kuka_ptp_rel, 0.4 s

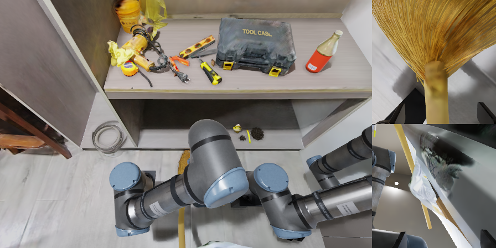R joints -164 -139 -132 -107 78 -18, -170 -362 -294, -46 84 29, -87 -35 -34, 88. L joints -165 -135 -136 -27 105 -31, 6 13 -533, 14 50 -85, -71 -55 -44, 88. Camera -193 35 622, 50 1 -87, 1 -100 -1

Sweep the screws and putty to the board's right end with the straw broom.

L: PTP_REL {A1 0.49, A2 -3.83, A3 -0.51, A4 4.22, A5 0.89, A6 0.46}
